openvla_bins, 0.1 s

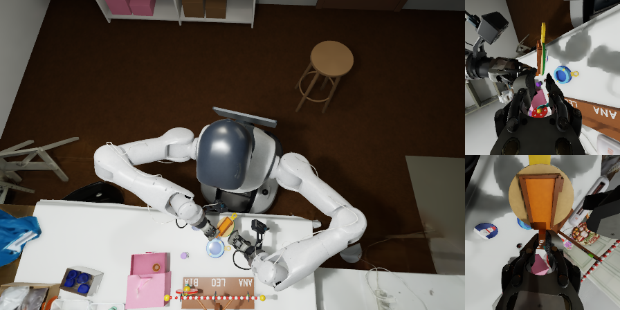R -79 347 1121, 43 64 64, 54 39 -75, 13. L 7 343 1080, -54 -28 80, 64 48 60, 16. Camera 1340, 0 -32 -95

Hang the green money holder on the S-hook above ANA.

129 129 127 123 131 122 0 128 128 128 128 128 128 37
